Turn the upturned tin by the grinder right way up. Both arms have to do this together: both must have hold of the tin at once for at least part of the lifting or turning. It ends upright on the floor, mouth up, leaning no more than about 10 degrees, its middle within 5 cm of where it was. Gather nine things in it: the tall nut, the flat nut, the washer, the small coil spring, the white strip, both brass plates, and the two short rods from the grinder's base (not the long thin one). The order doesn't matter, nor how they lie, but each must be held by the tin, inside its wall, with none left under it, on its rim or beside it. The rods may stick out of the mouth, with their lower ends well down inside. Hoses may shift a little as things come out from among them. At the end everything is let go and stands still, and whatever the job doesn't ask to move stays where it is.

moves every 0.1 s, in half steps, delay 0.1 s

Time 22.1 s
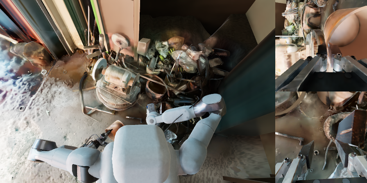C566 R533815346507591541598486515044e606704322 L452836318563534570488593466005e371725269

L536462521472484484495
L534476529474482485495
Re492480509 L537484528472480484495
Re491478511 L534486529471480486495e496494491
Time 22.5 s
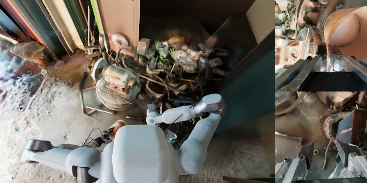C566 R533815345507591540598486515044e606703323 L457832322557544569501584446005e368719268

R501498503 L535488527473480487495e498496492
L534488529473480487495
L534492525471480486495
L536488530474480485495
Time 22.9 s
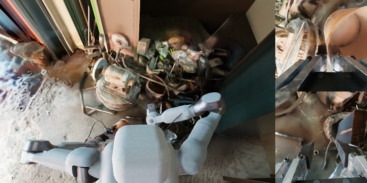C566 R533815346507591541598486515044e605701324 L461833326550556566517569429005e368718267

Re492482509 L537488531473480487495
Re491482511 L536488530473480487495
L536486533476480486495
L536488530473480487495
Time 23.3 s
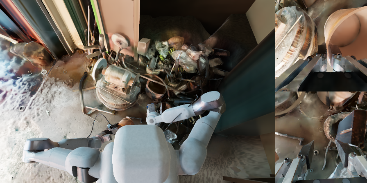C566 R533815346507591541598486515044e604700325 L467833331545567560536547420005e369719270

L537490528475480488495
L536490530478478487495
L537494524478474490495
Re492484509 L535494523480472491495
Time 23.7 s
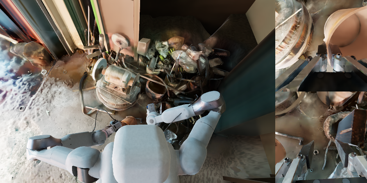C566 R533815345507591541598486515044e604700325 L471834335540574554551530420005e371722272

Re491482508 L541494521481472489495e520540505
L536498518480472491495e524542502
L536498518480472491495
L535498520480472491495
